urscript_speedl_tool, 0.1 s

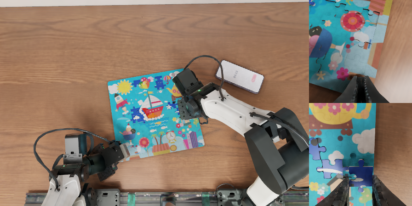R 118 855 271, 2 98 20, 98 -5 17, 26. L -127 869 110, 60 75 28, 44 -1 -90, 0. Camera 890, -1 95 33, 100 2 0

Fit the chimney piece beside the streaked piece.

speedl(in_tool([0.000, -0.003, 0.007, 0.00, 0.00, 0.00]), a=5) # right
rq_move(194) # right
speedl(in_tool([0.000, 0.000, 0.000, 0.00, 0.00, 0.00]), a=5) # left
rq_move(255) # left
